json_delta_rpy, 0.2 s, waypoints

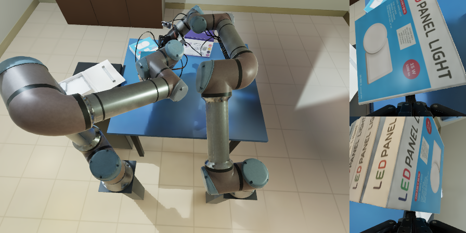R 685 153 213, -33 72 -61, -19 59 79, 0. L 479 147 216, 30 34 -89, -14 -91 -39, 0. Camera -189 28 986, 49 1 -87, 5 -100 2

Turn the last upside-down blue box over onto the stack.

{"right": {"position": {"x": -1.7, "y": 4.0, "z": -3.1}, "rotation": {"roll": 0.0, "pitch": 0.0, "yaw": 1.4}}, "left": {"position": {"x": 1.0, "y": -2.1, "z": -2.0}, "rotation": {"roll": 0.0, "pitch": -0.1, "yaw": 1.2}, "grip": 0.00}}
